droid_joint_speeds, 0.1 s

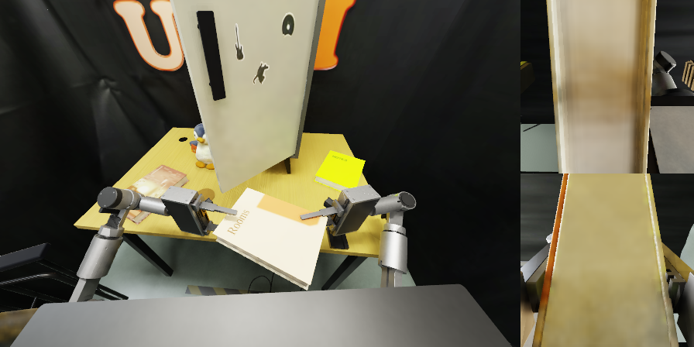R joints 121 -94 -65 -83 86 124 23, 381 -123 180, -17 99 -2, 0 -2 -100, 40. L joints -105 -85 106 -109 -98 87 -32, 388 63 178, -27 -96 -1, -1 -1 100, 92. Torso joints 487. Base. Head -2 42. Camera 142 -3 578, 74 -2 -67, -4 -100 -1

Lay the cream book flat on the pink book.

[-0.04, -0.03, -0.01, -0.07, -0.01, -0.01, 0.00, 1.00, 0.01, -0.03, 0.04, -0.02, 0.04, -0.03, -0.02, 0.00, 0.000, 0.000, 0.000, 0.00, 0.00, 0.00]
